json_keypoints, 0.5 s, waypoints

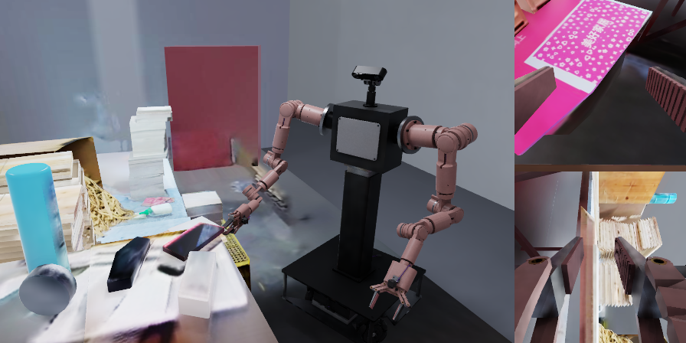R 675 -266 24, 94 34 0, 0 0 100, 30. L 581 444 -70, 74 1 -67, 0 -100 -1, 81. Base. Camera 1652 911 851, -66 -67 -34, -71 71 0
{"right": {"points": [561.7, -306.7, 23.7, 674.7, -266.1, -1.6, 674.7, -266.2, 48.9]}, "left": {"points": [492.6, 443.2, 10.7, 581.1, 393.5, -70.8, 581.4, 494.4, -69.5]}, "base": [0.0, 0.0, 0.000]}

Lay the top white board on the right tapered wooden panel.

{"right": {"points": [540.9, -312.2, 27.7, 653.9, -271.9, 1.8, 654.1, -272.3, 53.6]}, "left": {"points": [492.2, 442.7, 11.4, 580.6, 393.0, -70.4, 581.2, 493.9, -68.7]}}
